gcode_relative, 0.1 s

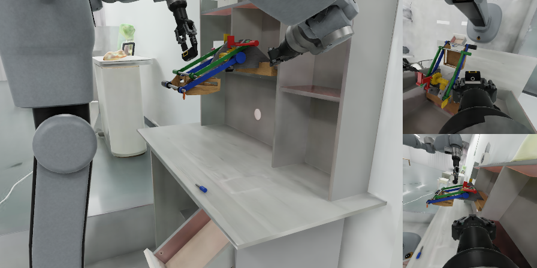R 560 -144 355, 24 89 -38, 95 -15 26, 0. L 465 232 378, 17 -30 -94, -20 92 -33, 56. Camera 25 -881 410, 38 88 -28, 92 -40 0

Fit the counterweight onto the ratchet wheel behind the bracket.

T2 G91 G1 X4.1 Y-8.3 Z11.5 A0.8 B-2.4 C-0.8 S14.3
